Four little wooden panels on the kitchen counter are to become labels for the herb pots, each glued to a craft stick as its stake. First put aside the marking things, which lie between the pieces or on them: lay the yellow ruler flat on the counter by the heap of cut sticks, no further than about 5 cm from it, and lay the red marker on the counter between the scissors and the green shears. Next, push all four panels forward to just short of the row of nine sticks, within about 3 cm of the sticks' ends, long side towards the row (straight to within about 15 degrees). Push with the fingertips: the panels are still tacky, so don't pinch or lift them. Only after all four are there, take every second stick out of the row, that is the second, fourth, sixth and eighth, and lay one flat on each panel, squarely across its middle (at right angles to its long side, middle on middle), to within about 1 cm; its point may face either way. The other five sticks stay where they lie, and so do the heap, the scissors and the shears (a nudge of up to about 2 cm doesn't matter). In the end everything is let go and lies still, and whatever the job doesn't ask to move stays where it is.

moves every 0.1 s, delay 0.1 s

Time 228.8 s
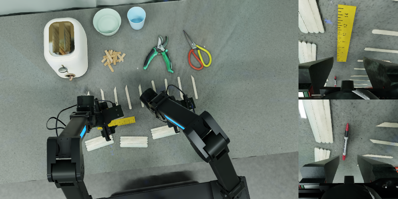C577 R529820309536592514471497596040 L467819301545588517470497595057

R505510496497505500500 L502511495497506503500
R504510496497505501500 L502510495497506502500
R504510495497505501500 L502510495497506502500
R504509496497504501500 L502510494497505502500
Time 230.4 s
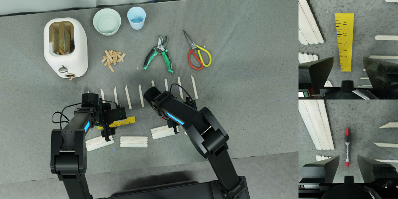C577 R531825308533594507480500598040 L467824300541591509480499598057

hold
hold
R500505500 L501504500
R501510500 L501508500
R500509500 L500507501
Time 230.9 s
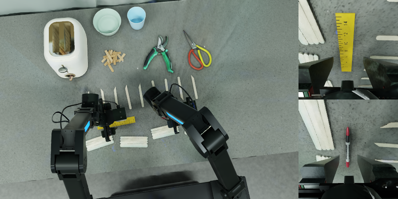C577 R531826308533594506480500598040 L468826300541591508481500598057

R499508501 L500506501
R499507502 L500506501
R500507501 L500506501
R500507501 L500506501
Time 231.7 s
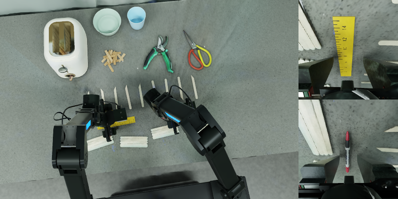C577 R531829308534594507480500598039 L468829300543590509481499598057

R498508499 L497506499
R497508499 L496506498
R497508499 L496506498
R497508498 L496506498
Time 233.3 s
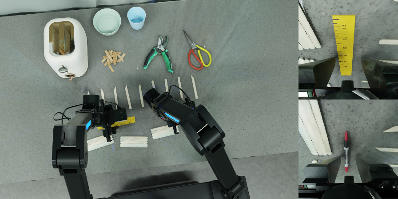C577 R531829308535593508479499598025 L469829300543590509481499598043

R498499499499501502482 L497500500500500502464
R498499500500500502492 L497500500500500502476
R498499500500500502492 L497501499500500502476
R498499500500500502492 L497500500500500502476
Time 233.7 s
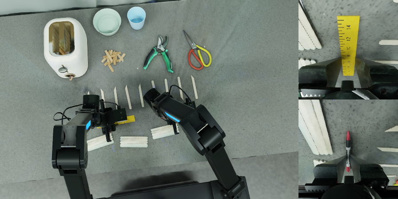C577 R531829308534594507480500598009 L468828300543590509481499598025

R498489500 L497494500
R498479500 L498487500
R500472510500494500492 L500475505500499500490
R501471518500488499492 L502468510500498499490
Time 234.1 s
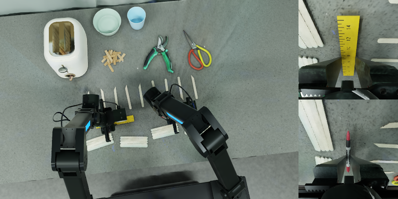C577 R530823309532594508479499598009 L467824300541591509481499598025

R503481526500482499492 L503475521500495499490
R504491530500479498492 L504486528499492499490
R503498532500477498492 L505495531499490499490
R502501533500477498492 L504499531499490499490
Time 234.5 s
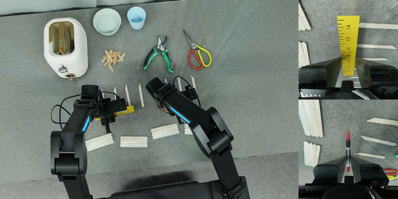C577 R531818319529595514458499591009 L468817310540591513474498597025

R502501533501477498492 L504500531499490499490
R502501534501477498492 L504500531499490499490
R502500535501477499492 L504500530499491499490
R502500535501477499492 L504500529499491499490
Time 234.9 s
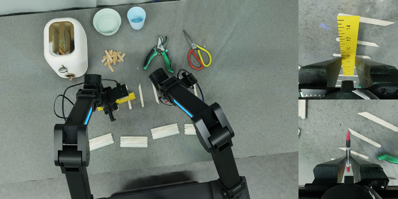C577 R531818331525594522436500576009 L470817322539591517464498593025

R501501534501477499492 L504500527499491499490
R499501533501477499492 L504500527499492499490
R498501534501477500492 L504501526500492499490
R499501534501477500492 L503501525500492499490
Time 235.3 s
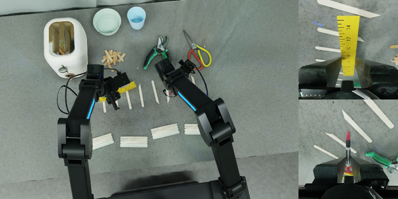C577 R532818342519594527418500557009 L471817332537591520455498590025

R499501534501477500492 L503501524499492499490
R499501534501477500492 L503500524499493499490
R498501534501477500492 L503500522499493499490
R498501534501478500492 L503501520500494499490
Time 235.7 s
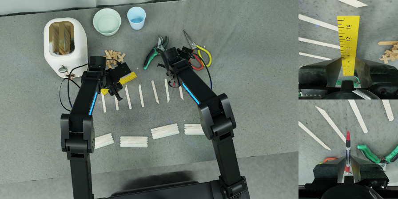C577 R533818354511594531406500534009 L471817341536591523448499586025

R498501532501479500492 L503501519500494499490
R499501529501479499492 L503501519500494499490
R499501527500480499492 L502502519500494499490
R498502526500481500492 L502504518500495499490
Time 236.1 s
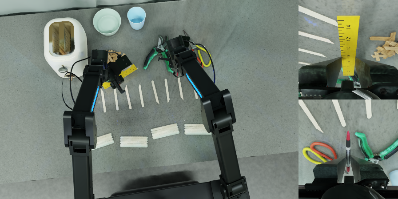C577 R533818363504594533401500513009 L472816347535590525444499583025

R498503523500483500492 L502507515499495500490
R499504522501484500492 L502509513499496500490
R498507519501486500492 L502510510500497499490
R498510517501487500492 L502511508500497499490
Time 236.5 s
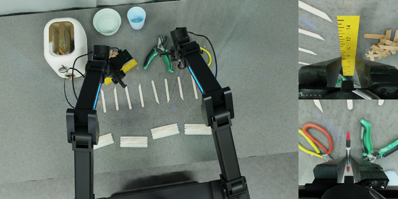C577 R534818372497594534400500492009 L473819352533591526440499580025

R498513513500490500492 L502511507
R497514510500493501492 L501510507
R497510506501496501492 L501507506
R497508505501497501492 L501506505
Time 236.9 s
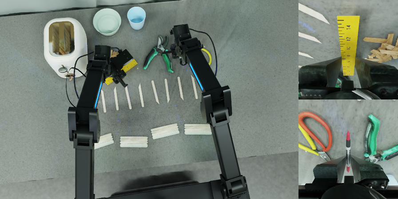C577 R534822375496595532401501484009 L473823353533591526439500579025

R497508506502497501492 L501506505
R497508505502498501492 L501506504
R498509505 L501506504
R497509505 L501506504
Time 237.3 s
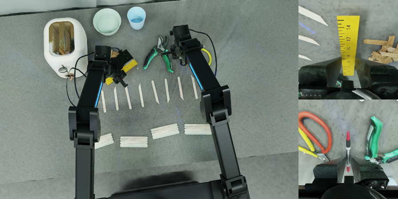C577 R534824376495595532401501483009 L473824354533591526439499579025

R497510504 L501507503
R497508504 L501506503
R497505504 L501504503
R497504504 L501503503
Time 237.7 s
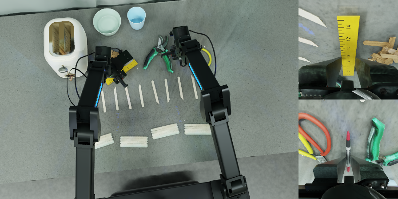C577 R534826375495595532401501483009 L473825354533591526439499579025

R497503504 L500503502
R497502504 L501503502
R497503504 L501501502
R497503504
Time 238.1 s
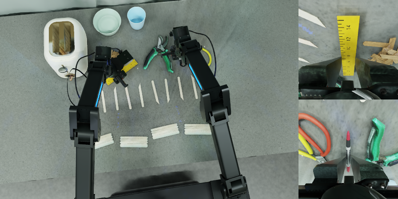C577 R534827376495594533401501483009 L473826355533591527438499579025

R498502503
R498500503
R499499502
hold
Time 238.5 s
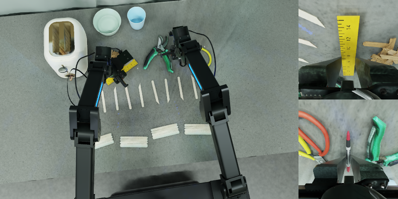C577 R533827377494594534402500482009 L473826355533591527438499578025

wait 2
R500503500 L503503499
R500506499 L505506497
R500506499499500500515 L504505496500500500521
R500503500500500500515 L502502498500500500521
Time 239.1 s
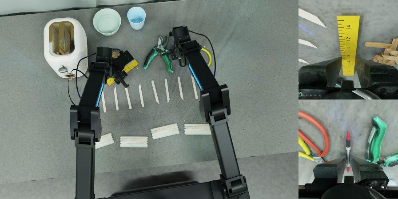C577 R533829377494594534402500482011 L475828354533590527438499579027

R500501500500500500512 L499499501500499500518
L498498501
L498498501
hold
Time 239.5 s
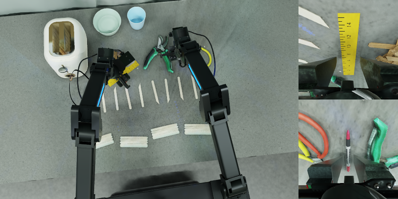C577 R533829376494594533402500482023 L475828354533590527438499578045

hold
R500488500 L499489500
R500477500 L500479500
R498468485498500500500 L497469488499496502500
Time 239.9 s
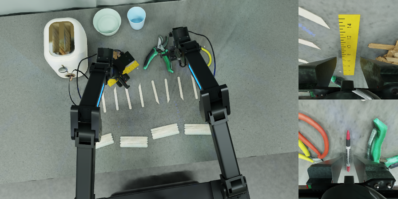C577 R533827376494594533402500482023 L475825353533591526438500578045

R496464470496500500500 L494465476498492504500
R493478461494500499509 L491479468496488505500
R492492460494501499509 L492493468496487505500
R494501461494501499505 L491502469495487505500
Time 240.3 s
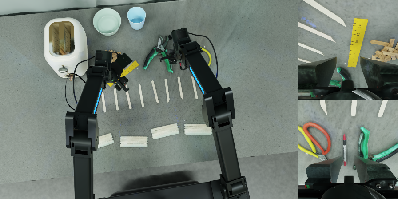C577 R532818365495596528402500481028 L472816344527593526430500572045

R495499463495501500505 L491501469496487506507
R494496465496502500505 L491498470496487505507
R494496468496502500500 L492498472497488505500
R493497467496502500505 L491499471496488504500
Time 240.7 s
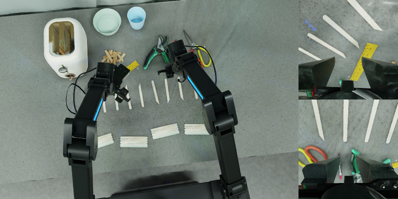C577 R530819349496598519402500481036 L469817330517596522419501559051

R494497465495501500505 L490499469495487505500
R495497469496501500500 L492499474496488504500
R495498469496501499505 L492499473496488504500
R495498466495502499500 L491499469495488504500
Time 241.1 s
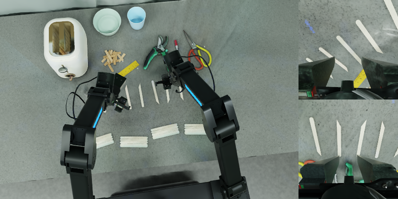C577 R528819336497599513402499481042 L466817319510598517411501546051

R496498471496502499500 L492499475496490503500
R496497470496502499500 L492499474496490503506
R496498466495502499500 L491500470495488503506
R496497473496501500500 L492499477496491503500
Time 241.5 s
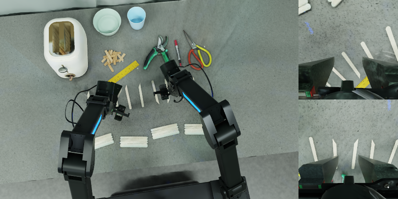C577 R526819324499600507402500482044 L464817308505599511406501533056

R496498472496501500507 L492499476495490503500
R497498467496502499507 L491499470495489503500
R497498475497501499500 L493499477496492503500
R496497476497501499500 L493499478496492503500
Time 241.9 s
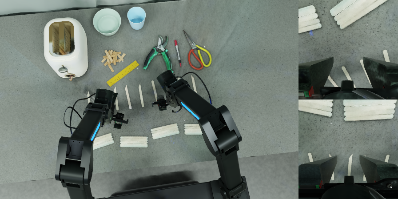C577 R524819313499600501402499481051 L462818298503600505402502522057

R498497472496502499500 L491499475495490503500
R497498465495502499506 L490499469494489502505
R496498465494502499506 L490499469494489502505
R497497467495502499506 L490499471494489502500
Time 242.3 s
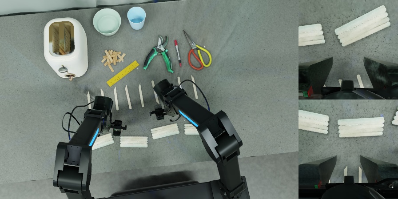C577 R523819303499600496402499482056 L459817288501600499401501510061

R497497469495501499500 L491499472494489502500
R498497471495501499500 L491499473495490501500
R498498472496502498500 L492499474495491501500
R499498473496502498505 L493499476495492501500
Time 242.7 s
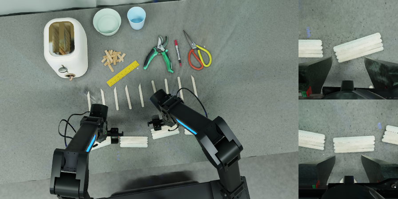C577 R521818292500600490402499483058 L457818279501600492400501497061

R499498474496502499505 L494499477495492501500
R499500478496502499505 L494502480496493501505
R499502480497501499500 L494504482496494501505
R500505484 L495507486498495501500
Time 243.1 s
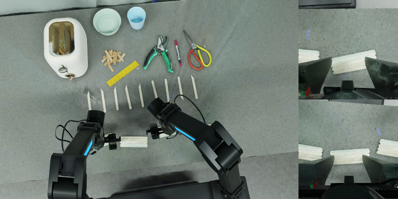C577 R520819285501599486401498483064 L455818272502599487401501489064

R500507487498501499500 L496508490499496500500
R500505493 L497506494
R501506495 L497506497
R502507496 L498507497
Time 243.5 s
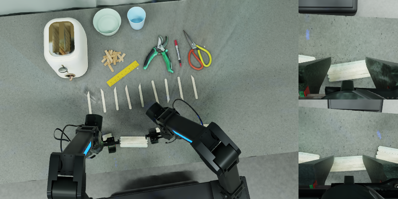C577 R520821281501599485401498483065 L454821269504599486401501485065

R502507496 L498507497
R502506497 L498506497499500501500
R502507497 L498506498
R502505497 L498505498
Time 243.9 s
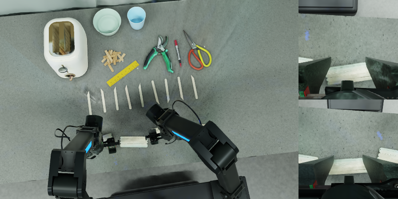C577 R519824280501599485401498483065 L454824268504599485401501484065

R502504498 L498504499
R502503498 L498504498
R503502498 L498502498
R502501498 L498501498
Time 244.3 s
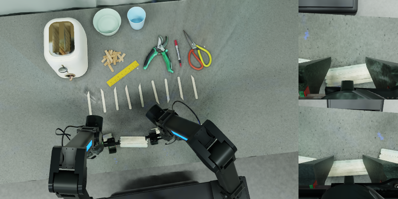C577 R519825280501599485401498483065 L454825268504599485401502484065

R503500498 L498500498
R503500498 L498500498
R503500498 L498499498
R503499498 L498499498
R502499499 L498499498
R502499499 L498499498
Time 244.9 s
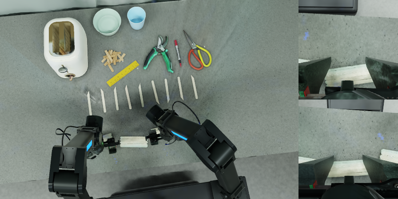C577 R520826280501599484401499484065 L454825268504599485401501484065

hold
hold
hold
hold
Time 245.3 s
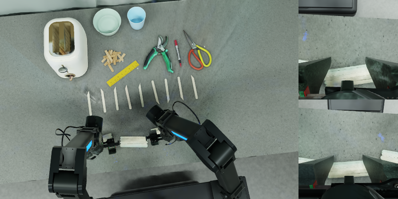C577 R520826280501599484401499484065 L454825268503599485401501484065

R500506501 L500506502
R499512502 L499512503
R498511510 L498510512
R497506518 L497505521
R496501523 L497501525
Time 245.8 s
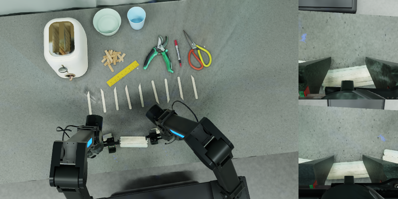C577 R519828283501599484401499485065 L453828272503599485401501484065

R497501522 L496501522
R498501520 L496500521
R499502520 L496501521
R499502518 L497501518
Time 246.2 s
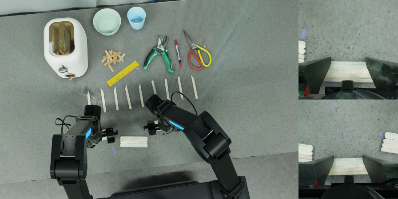C577 R518828292501599485401499486065 L452828281503599486401501484065

R499502516 L497501517
R499502514 L498500515
R499502513 L498501514
R500502508 L498501508
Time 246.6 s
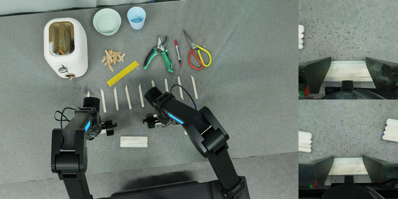C577 R517828297501599485401499485065 L451828286503599486401501484065

R500502506 L498501507
R500503506 L499501507
R500503506 L499501507
R500503506 L499501506
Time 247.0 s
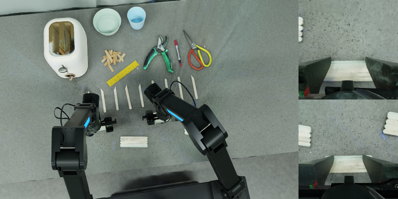C577 R516828300501599484401499485065 L450828289503599485401501484065

R499503507 L499502507
R500503506 L499502505
R500503504 L499502504
R500503504 L499501504
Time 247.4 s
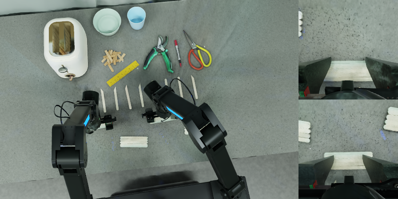C577 R516828302501599484401499485065 L450828292503599485401501484065

R500503503 L500501503
R501503502
R501503501
R501503501
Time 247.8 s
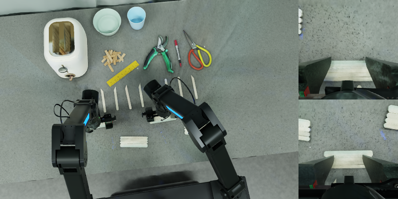C577 R516828303501599484401499485065 L450828292503599485401501484065

R501503501
R500503500
R500502500
R500502500
R501502500
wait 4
R502491497 L501490497
R503481494 L502479494
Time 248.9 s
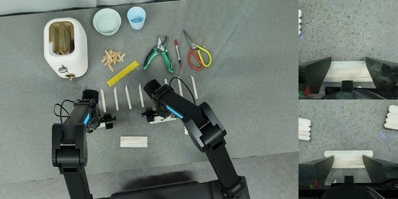C577 R516828303501599484401499484065 L450828292503599485401501484065

R514478488 L514478487
R521478484 L526484482
R528486483 L533493478498499500500
R528492485 L533497480
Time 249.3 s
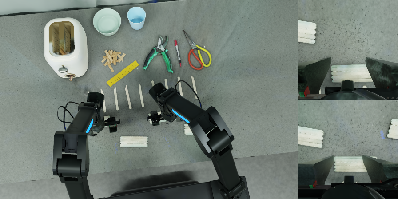C577 R525823296503598483401500484065 L458821286502599484401500487065

R526494487 L531499482499497500500
R524494488 L531499484499497500500
R523494489 L529499486
R522495489 L528499486499498499500
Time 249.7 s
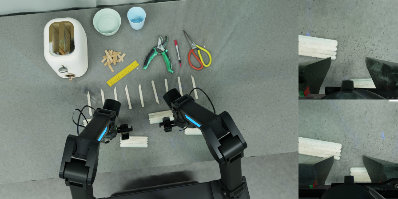C577 R535823291503598483401500485065 L468821280502598482401499486065

R520495490 L525499487
R519495491 L524499487
R518495492 L523499488
R516495492 L522498489500498499500
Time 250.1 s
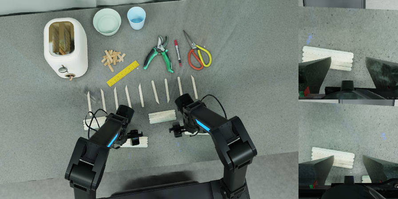C577 R545822286503599483401500485065 L478821274502598481401499486065

R514495493 L519499490
R513496494 L518499490
R512497495 L516500492499498499500
R510498496 L514501493
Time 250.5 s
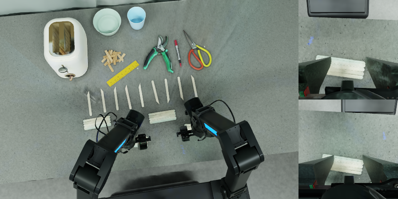C577 R551823282503599483401500485065 L485821271503598480401500486065

R504497499 L509501496
R503498500 L507503497
R502500500 L506504497
R502500499 L506504497
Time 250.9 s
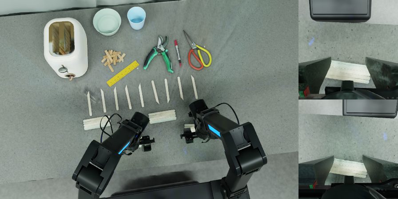C577 R554824281503599483401500484065 L488822269503598480401500486065

R500501500 L505505497
R500502501 L504506497
R499501501 L502505498
R498501501 L501504499
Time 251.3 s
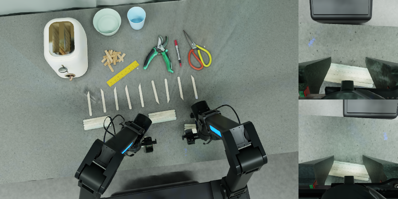C577 R555825280503599484401500484065 L489824269503598480401500486065

R497501502 L500504500
R497500502 L500503499
R497498502
R497497501
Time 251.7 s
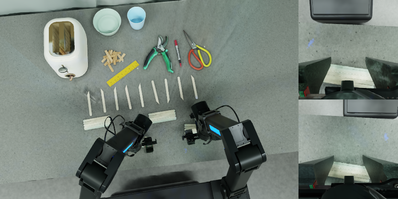C577 R555826280503599484401500484065 L490825269503598480401500486065

R497497501
R497497501
R497497501
R498497500
R499498500
